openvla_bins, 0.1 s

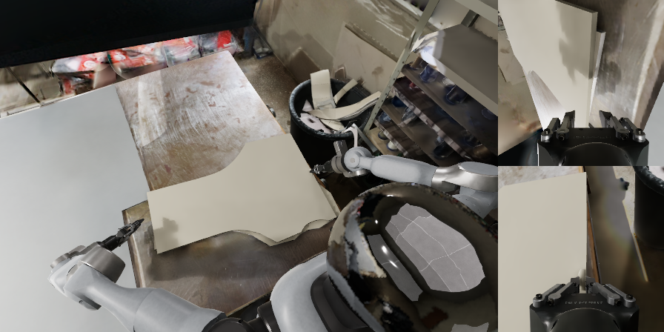R 291 24 1284, -36 16 92, 91 -13 39, 9. L -441 232 1127, 44 -36 82, -55 62 56, 40. Camera 1119, 0 -55 -84

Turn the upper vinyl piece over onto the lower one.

128 128 128 128 128 128 0 128 128 128 128 128 128 100
